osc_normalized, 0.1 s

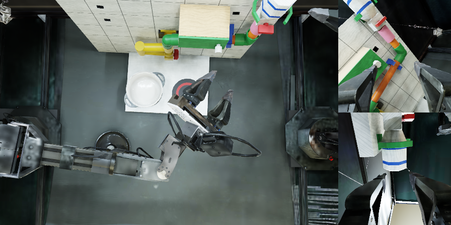R 236 -249 484, 14 97 -19, -99 15 4, 33. L 114 -105 350, 80 -59 -6, -51 -64 -57, 58. Camera -2 0 949, 9 1 -100, 1 -100 -1

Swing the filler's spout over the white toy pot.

[-0.017, 0.004, -0.006, 0.040, 0.027, -0.070, 0.19, -0.026, 0.055, -0.075, -0.036, 0.020, 0.045, -0.69]
